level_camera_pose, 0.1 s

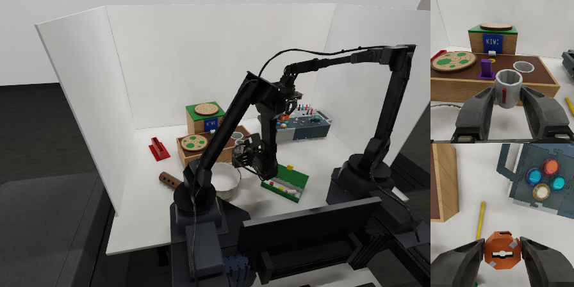R 315 474 862, 0 100 0, 91 0 42, 45. L 105 544 703, -39 19 90, 92 -2 40, 37. Camera 664, 0 59 81, 100 0 0
R579619465500600500591500542045 L526636426461519590592498540037

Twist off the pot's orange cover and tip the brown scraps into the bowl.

R578619465500600499591500542000 L523634419451518586587498550000
